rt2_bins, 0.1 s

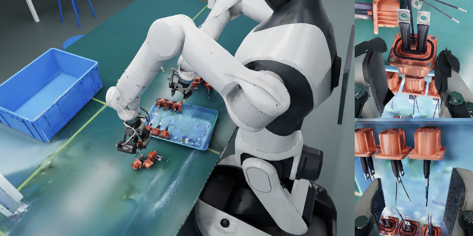R 393 -58 90, 27 -5 -96, -96 -10 -27, 53. L 399 251 93, -16 -4 -99, 97 16 -16, 38. Camera -48 752 980, 32 -58 -75, -88 -48 0

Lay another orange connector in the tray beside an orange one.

0 126 117 129 128 128 128 138 128 128 128 134 129 169 202
